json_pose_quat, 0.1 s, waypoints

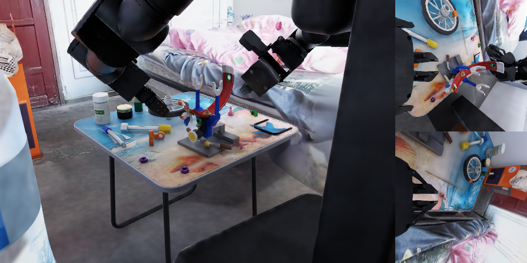R 389 -215 119, 74 -8 -67, 16 -94 30, 17. L 433 101 112, -39 -59 -71, -88 47 10, 27. Camera -349 657 461, 69 -61 -40, -66 -75 0
{"right": {"position": [0.389, -0.215, 0.119], "rotation": [0.105, 0.904, 0.135, 0.391], "gripper": 0.017}, "left": {"position": [0.433, 0.101, 0.112], "rotation": [0.348, 0.489, -0.784, 0.156], "gripper": 0.027}}

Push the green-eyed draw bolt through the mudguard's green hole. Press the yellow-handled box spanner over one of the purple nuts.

{"right": {"position": [0.387, -0.229, 0.104], "rotation": [0.093, 0.932, 0.077, 0.341], "gripper": 0.018}, "left": {"position": [0.454, 0.092, 0.107], "rotation": [0.270, 0.475, -0.831, 0.100], "gripper": 0.026}}
